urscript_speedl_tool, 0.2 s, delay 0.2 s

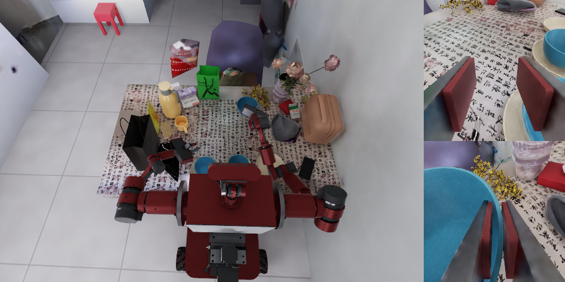R 276 1161 834, 27 56 78, 89 16 -43, 7. L -117 1211 583, 78 44 45, 51 -1 -86, 33. Camera 1375, -1 89 46, 100 2 0

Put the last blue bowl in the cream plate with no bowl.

speedl(in_tool([-0.276, 0.422, -0.163, -0.62, 0.13, 0.33]), a=5) # right
rq_move(255) # right
speedl(in_tool([0.000, 0.000, 0.000, 0.00, 0.00, 0.00]), a=5) # left
rq_move(162) # left
